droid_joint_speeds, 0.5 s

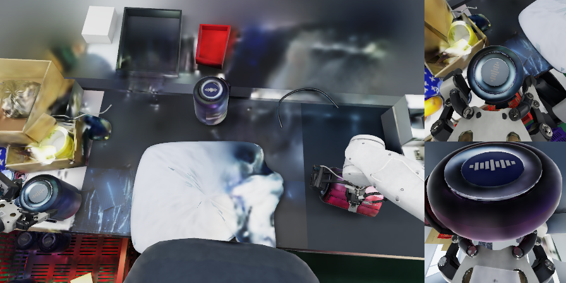R joints -134 46 110 -98 -8 -32 60, 377 -419 62, -9 -33 -94, 97 -26 0, 114. L joints 131 -53 -146 -113 22 -52 -51, 286 472 133, 67 -38 -64, -50 -87 0, 117. Camera 181 -4 912, 36 3 -93, 7 -100 0

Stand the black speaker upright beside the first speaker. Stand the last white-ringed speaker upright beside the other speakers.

[0.35, -0.25, -0.06, -0.11, 0.02, -0.15, -0.01, 0.30, 0.19, 0.17, -0.28, -0.15, -0.39, 0.18, -0.17, 0.30]
